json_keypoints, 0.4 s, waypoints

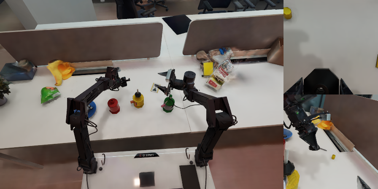R 429 -106 219, 39 92 -7, 89 -36 27, 77. L 498 127 120, 56 -30 -77, -5 -94 33, 40. Camera -153 14 913, 57 -2 -82, -6 -100 -2
{"right": {"points": [382.5, -215.8, 227.3, 386.0, -88.2, 205.6, 472.9, -123.2, 232.2]}, "left": {"points": [430.4, 162.6, 212.5, 496.5, 98.6, 129.9, 499.5, 155.0, 110.3]}}

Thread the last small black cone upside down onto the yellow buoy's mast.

{"right": {"points": [432.7, -190.9, 204.0, 443.5, -66.3, 184.4, 515.0, -94.9, 209.8]}, "left": {"points": [432.9, 83.9, 256.2, 492.2, 2.7, 190.0, 499.7, 18.7, 180.1]}}
